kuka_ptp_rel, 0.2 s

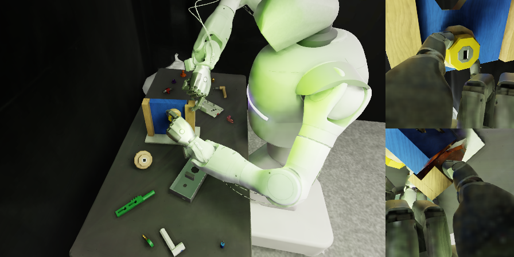R joints 129 -31 -45 111 -128 -7 13, 412 -21 212, 51 4 -86, -5 -100 -8, 40, tips -53 -66 200, -52 -117 200, -29 -73 101, -9 -76 96, 11 -84 87. L joints 35 -39 35 86 -118 -38 11, 484 28 162, 47 -79 -40, 71 6 70, 42, tips -48 71 197, -48 124 197, -23 80 98, -2 81 92, 15 86 84. Camera 364 727 826, 4 -70 -72, -100 -5 0

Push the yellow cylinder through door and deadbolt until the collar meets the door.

R: GRIP(0.0)
L: PTP_REL {A1 0.13, A2 0.45, A3 -0.15, A4 -0.09, A5 -0.45, A6 0.09, A7 -0.44}
L: GRIP(0.0)
